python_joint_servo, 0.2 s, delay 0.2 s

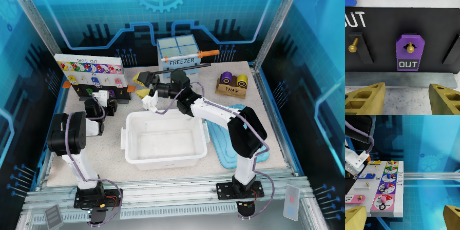R joints 39 106 78 27 -36 -91, 363 113 303, 26 97 -1, 0 1 100, 73. L joints 3 109 40 45 11 3, 470 298 64, 91 -14 -40, -15 -99 2, 43. Camera -183 2 945, 53 -3 -85, -5 -100 0
right.servo_j([0.677, 1.852, 1.353, 0.474, -0.622, -1.592])
right.gripper.move(0.073)
left.servo_j([0.052, 1.896, 0.702, 0.781, 0.195, 0.059])
left.gripper.move(0.043)

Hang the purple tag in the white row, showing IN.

right.gripper.move(0.074)
left.servo_j([0.031, 1.910, 0.744, 0.811, 0.160, 0.047])
left.gripper.move(0.044)
